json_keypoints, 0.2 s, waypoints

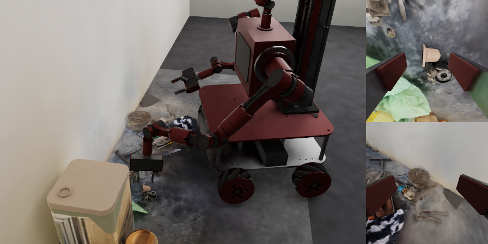R 385 -428 256, 92 -1 -39, 12 -95 30, 92. L 589 194 76, 10 3 -99, -99 3 -10, 64. Camera 537 1561 1355, -8 -82 -56, -99 10 0
{"right": {"points": [274.4, -427.7, 303.4, 377.9, -375.5, 239.6, 391.5, -481.3, 272.8]}, "left": {"points": [576.9, 190.0, 194.9, 547.7, 195.1, 71.2, 631.2, 192.6, 80.0]}}

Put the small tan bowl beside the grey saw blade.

{"right": {"points": [274.5, -427.7, 303.4, 378.1, -375.5, 239.7, 391.6, -481.3, 273.0]}, "left": {"points": [575.2, 195.7, 192.9, 544.8, 203.3, 70.1, 626.4, 200.0, 77.0]}}
